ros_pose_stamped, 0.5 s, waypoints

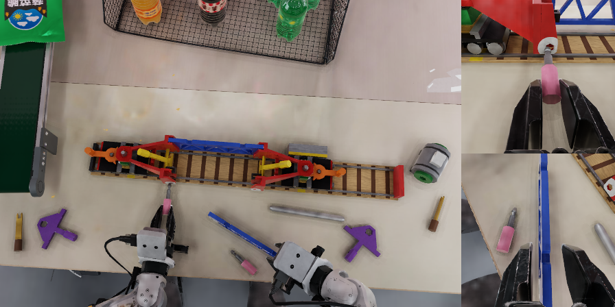R 160 -111 70, 37 60 -71, 87 -50 3, 23. L 237 104 31, 96 -6 -27, -6 -100 2, 13. Camera 139 -29 850, 26 1 -97, 3 -100 0
right_pose: {position: {x: 0.1599, y: -0.1114, z: 0.0696}, orientation: {x: -0.797, y: -0.469, z: -0.336, w: 0.180}}
right_gripper: {position: 0.0232}
left_pose: {position: {x: 0.2370, y: 0.1039, z: 0.0306}, orientation: {x: 0.797, y: -0.018, z: 0.603, w: 0.024}}
left_gripper: {position: 0.0133}

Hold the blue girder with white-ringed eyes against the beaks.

right_pose: {position: {x: 0.1599, y: -0.1114, z: 0.0695}, orientation: {x: -0.797, y: -0.469, z: -0.336, w: 0.180}}
right_gripper: {position: 0.0237}
left_pose: {position: {x: 0.2335, y: 0.1015, z: 0.0305}, orientation: {x: 0.798, y: -0.019, z: 0.602, w: 0.027}}
left_gripper: {position: 0.0000}
